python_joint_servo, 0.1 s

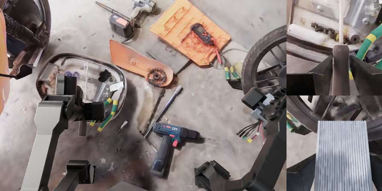R joints -40 70 59 -47 1 2, 233 -431 175, 39 -36 -85, -68 -73 0, 60. L joints 0 64 55 -66 -1 -4, 218 233 145, 26 2 -97, 7 -100 0, 20. Camera 32 1 853, 34 1 -94, 2 -100 -1
right.servo_j([-0.694, 1.213, 1.026, -0.819, 0.026, 0.041])
right.gripper.move(0.060)
left.servo_j([0.003, 1.125, 0.966, -1.152, -0.017, -0.068])
left.gripper.move(0.020)

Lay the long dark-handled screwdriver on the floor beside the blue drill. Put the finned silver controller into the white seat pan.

right.servo_j([-0.742, 1.165, 1.025, -0.858, 0.045, 0.080])
right.gripper.move(0.019)
left.gripper.move(0.000)
